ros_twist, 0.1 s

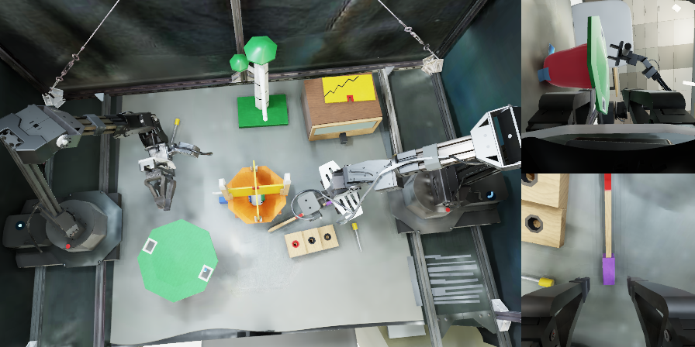R 17 -220 47, 2 1 -100, 94 34 2, 41. L 17 223 137, -98 -18 -9, -11 10 99, 29. Camera -184 -12 1019, 28 -1 -96, -9 -100 -1

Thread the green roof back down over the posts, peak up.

right_twist: {linear: {x: 0.000, y: 0.000, z: 0.000}, angular: {x: 0.00, y: 0.00, z: 0.00}}
right_gripper: {position: 0.042}
left_twist: {linear: {x: -0.039, y: 0.013, z: -0.042}, angular: {x: 0.10, y: 0.19, z: 0.13}}
left_gripper: {position: 0.030}
